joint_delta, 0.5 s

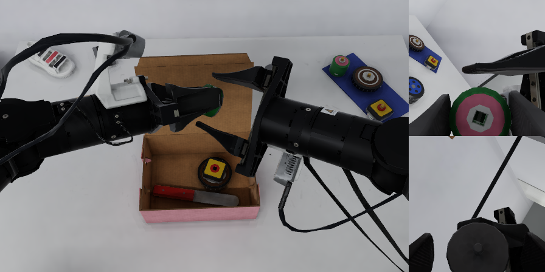R joints 33 72 -55 81 26 62, 273 -3 320, 48 84 -26, -82 33 -48, 58. L joints -23 73 -57 -87 43 48, 275 14 326, 39 -90 -22, -58 -42 70, 38. Camera 5 1 706, 49 2 -87, 1 -100 -2

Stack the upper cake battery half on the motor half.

R463459517455541532501 L548465516522546478462
